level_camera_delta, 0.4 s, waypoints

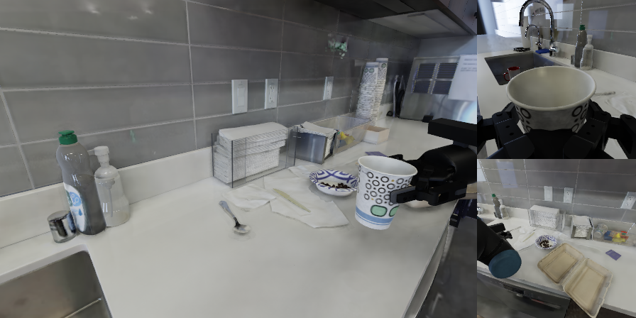R 251 188 368, -97 22 -12, -12 1 99, 76. Camera 341, 0 35 94, 100 0 0

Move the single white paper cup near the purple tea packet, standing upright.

R572495638499524489500
